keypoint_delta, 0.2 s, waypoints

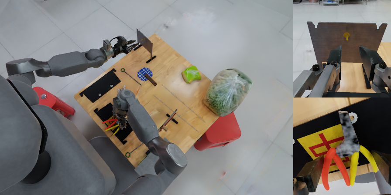R -183 1085 269, -28 95 -16, 50 0 -87, 75. L -68 928 761, 73 30 61, 64 0 -77, 28. Camera 1111, 0 93 38, 100 0 0

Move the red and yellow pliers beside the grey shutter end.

R527499507521500466478500535 L500500500503500496497500503
